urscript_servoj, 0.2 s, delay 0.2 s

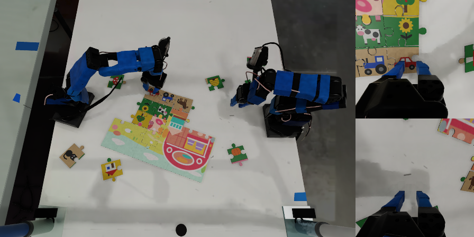R joints 17 -50 62 66 17, 28 -175 58, 5 20 -98, -3 98 20, 18. L joints -31 45 -36 92 149, 74 94 30, -6 19 -98, 27 95 17, 17. Camera -262 -18 636, 37 2 -93, 8 -100 1
servoj([0.2939, -0.8707, 1.0880, 1.1447, 0.2913]) # right
rq_move(215) # right
servoj([-0.5441, 0.7911, -0.6261, 1.6128, 2.6027]) # left
rq_move(216) # left

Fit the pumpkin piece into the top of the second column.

rq_move(216) # right
servoj([-0.5534, 0.7805, -0.6188, 1.6036, 2.5940]) # left
